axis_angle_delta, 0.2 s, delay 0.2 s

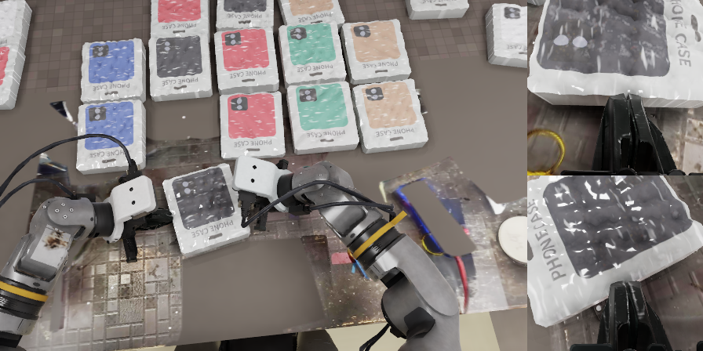R 317 32 26, 7 71 -71, 99 -10 -1, 0. L 281 142 31, 25 -70 -67, -93 -36 3, 0. Camera 101 -14 680, 37 2 -93, 4 -100 0

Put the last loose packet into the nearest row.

right position: 0.3 2.9 0.7; rotation: 0.99 -0.05 -0.10 2.7
left position: 1.8 1.7 0.1; rotation: -0.35 -0.81 0.47 1.2
